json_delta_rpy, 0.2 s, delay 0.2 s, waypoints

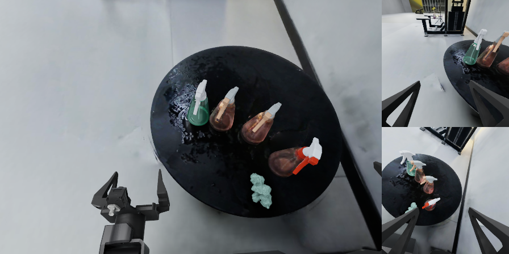R 421 -206 348, 79 3 -62, 33 -86 38, 99. L 445 227 146, 94 0 -33, 0 -100 1, 99. Camera 372 117 573, 41 -5 -91, -6 -100 3

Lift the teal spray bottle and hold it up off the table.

{"right": {"position": {"x": 11.4, "y": 7.7, "z": -2.6}, "rotation": {"roll": -0.5, "pitch": -2.1, "yaw": 3.8}}, "left": {"position": {"x": -0.7, "y": 2.1, "z": 1.4}}}
